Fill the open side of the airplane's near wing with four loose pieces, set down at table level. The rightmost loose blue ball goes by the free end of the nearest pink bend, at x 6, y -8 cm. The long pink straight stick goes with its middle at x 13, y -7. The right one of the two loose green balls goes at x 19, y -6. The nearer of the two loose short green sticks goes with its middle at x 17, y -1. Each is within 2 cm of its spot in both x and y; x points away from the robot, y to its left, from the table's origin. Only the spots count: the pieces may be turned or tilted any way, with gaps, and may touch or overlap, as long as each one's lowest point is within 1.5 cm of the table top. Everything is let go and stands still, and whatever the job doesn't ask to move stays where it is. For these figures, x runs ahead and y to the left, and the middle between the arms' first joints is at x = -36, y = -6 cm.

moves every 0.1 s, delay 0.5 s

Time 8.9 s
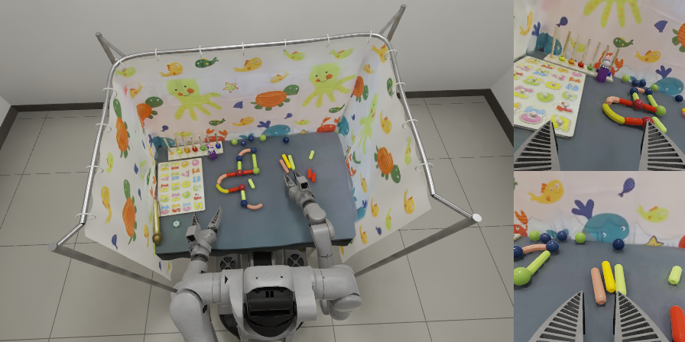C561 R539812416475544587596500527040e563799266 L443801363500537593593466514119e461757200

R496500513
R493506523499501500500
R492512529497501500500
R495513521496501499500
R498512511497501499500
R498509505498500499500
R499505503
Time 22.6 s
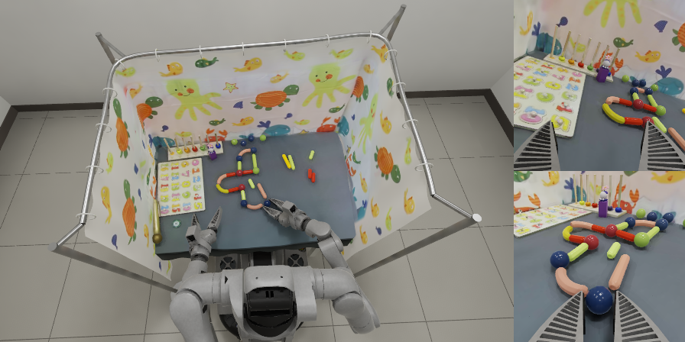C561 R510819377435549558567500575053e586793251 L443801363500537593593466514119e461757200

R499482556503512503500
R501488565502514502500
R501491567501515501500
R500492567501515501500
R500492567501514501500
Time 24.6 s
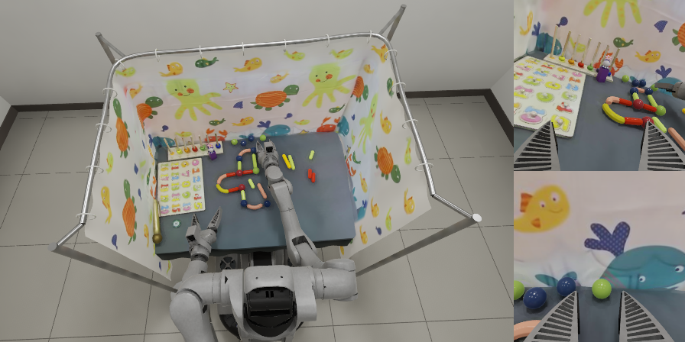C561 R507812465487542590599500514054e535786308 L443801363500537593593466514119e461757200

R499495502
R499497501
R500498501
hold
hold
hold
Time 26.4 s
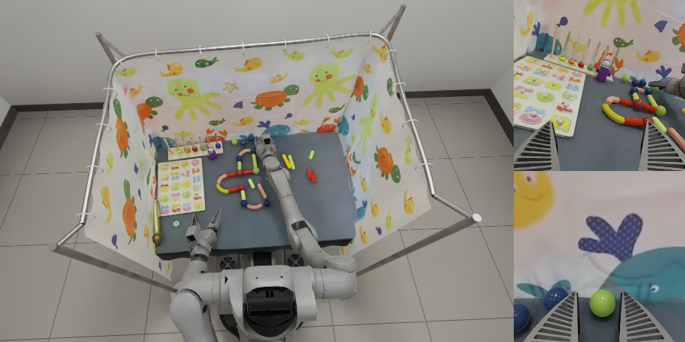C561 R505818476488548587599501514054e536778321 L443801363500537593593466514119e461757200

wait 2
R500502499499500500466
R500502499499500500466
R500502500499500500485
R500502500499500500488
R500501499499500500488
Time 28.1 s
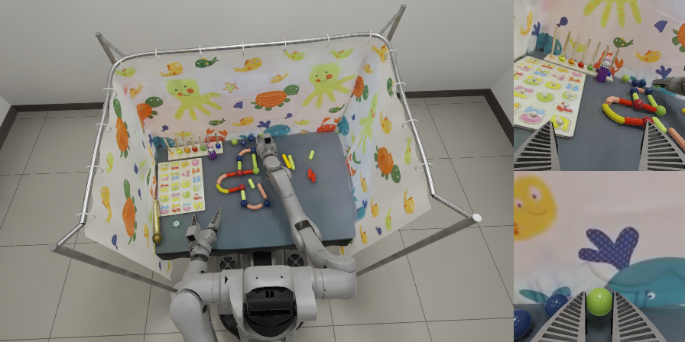C561 R504810473486543589599501515033e541783317 L443801363500537593593466514119e461757200

R493510430498493499490
R494514433497493499490
R494517436496494499490
R495524449495495499490
R496528460494496498490
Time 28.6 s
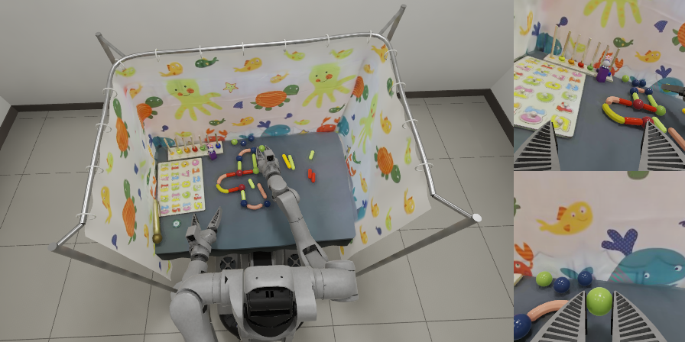C561 R503806443477539589597500525033e549795295 L443801363500537593593466514119e461757200

R497525476494498498490
R497521487495499499490
R499513495497499499490
R499509497
R499505499
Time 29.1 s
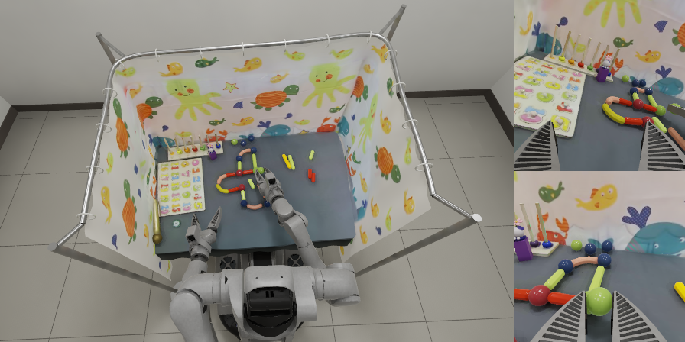C561 R502814415470546584594500534033e557799276 L443801363500537593593466514119e461757200

R499502499
hold
hold
R499500500500500500519
R499499500500500500519
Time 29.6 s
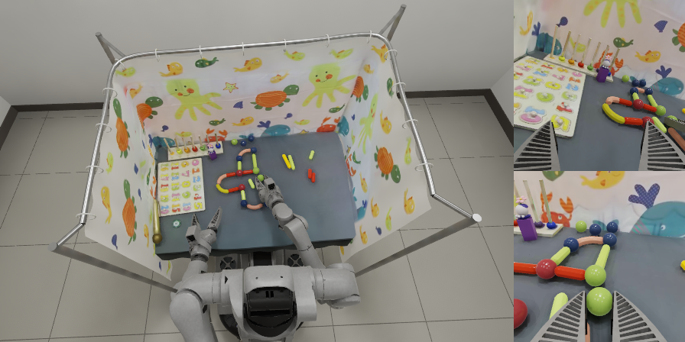C561 R502819413470549582594500535033e558799274 L443801363500537593593466514119e461757200

R500494499502500501514
R501488499503500501500
R508481494505501501500
R514475491506502502500
R528478482505504502500
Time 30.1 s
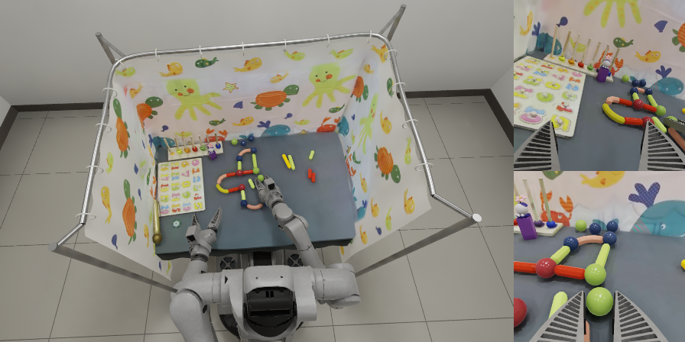C561 R502819413470549582594500535049e558799273 L443801363500537593593466514119e461757200

R539481475505505501500
R539490472503505501500
R536496473501504500500
R528500478500503500500
R521501483500503500500
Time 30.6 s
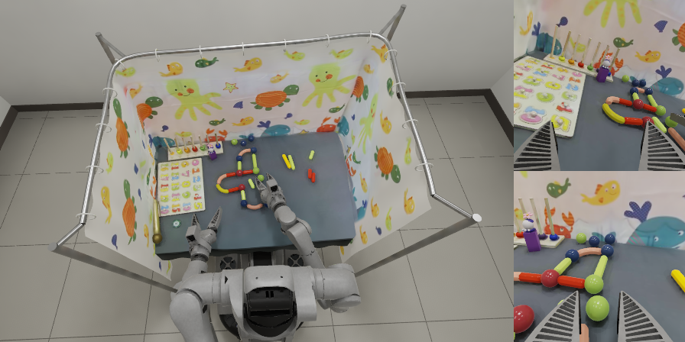C561 R507809409470542586594500533050e562799266 L443801363500537593593466514119e461757200

R515501488
R513500491
R507499495
R503500498
hold
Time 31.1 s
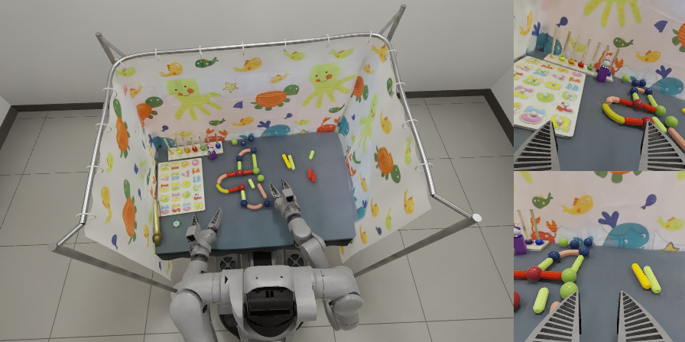C561 R524806398476539589597500526050e570796250 L443801363500537593593466514119e461757200

hold
R502499501
R502499501
hold
hold
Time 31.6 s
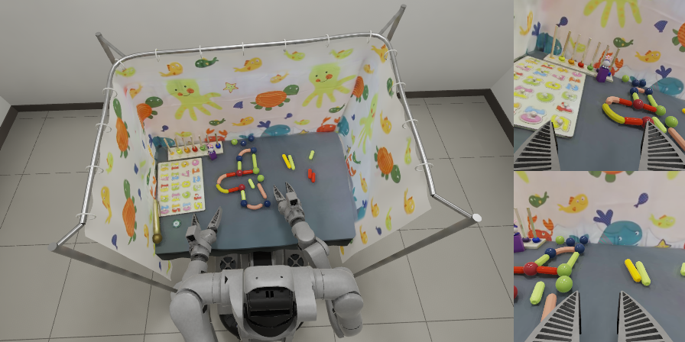C561 R526806396476539589597500526050e571794246 L443801363500537593593466514119e461757200

hold
hold
hold
hold
hold
hold
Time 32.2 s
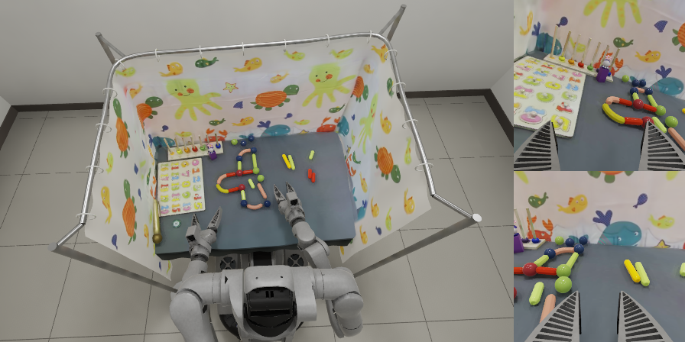C561 R526806397477539589597500525050e571794246 L443801363500537593593466514119e461757200

hold
hold
hold
hold
hold
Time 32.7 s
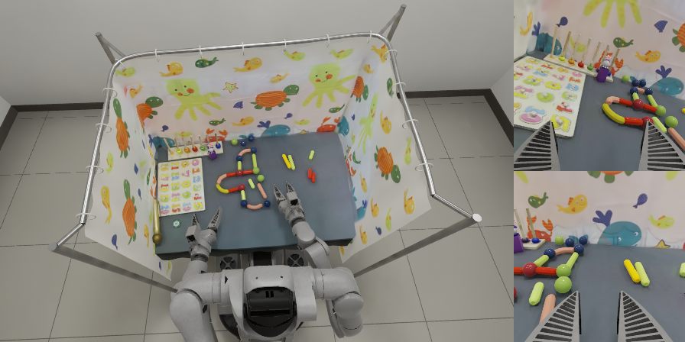C561 R526806397477539589597500525050e571794246 L443801363500537593593466514119e461757200

hold
hold
hold
hold
hold
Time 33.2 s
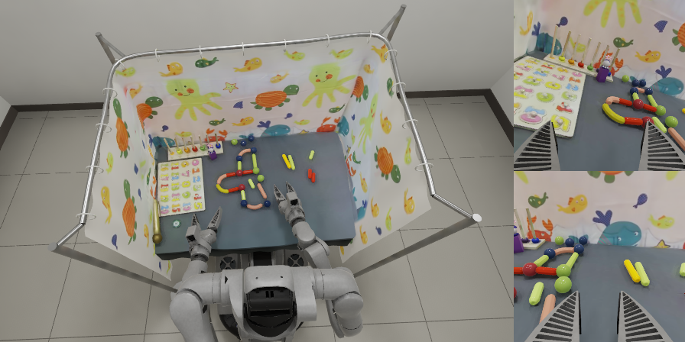C561 R526806397477539589597500525050e571794246 L443801363500537593593466514119e461757200

done
